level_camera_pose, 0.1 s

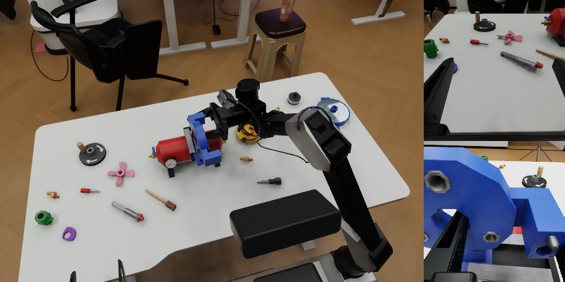R -49 632 483, -94 3 -33, -33 1 94, 67. L -259 682 113, -25 -3 97, 97 1 25, 94. Camera 805, 0 82 57, 100 0 0
R488658371406503467467501594067 L435670278475497597597501525094

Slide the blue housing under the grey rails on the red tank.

R488658372406503466466501594026
